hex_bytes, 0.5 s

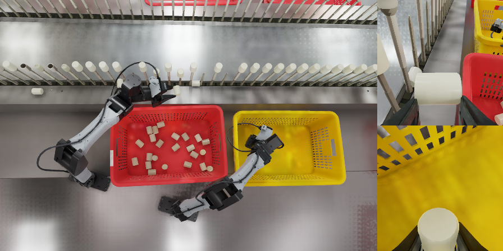R 407 1130 127, 19 89 42, 91 1 -41, 27. L -17 921 304, 93 29 21, 23 -4 -97, 36. Camera 1081, 6 98 17, 100 -6 0

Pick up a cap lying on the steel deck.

7F880A812800800800C8485A82A8D276381B846AE4
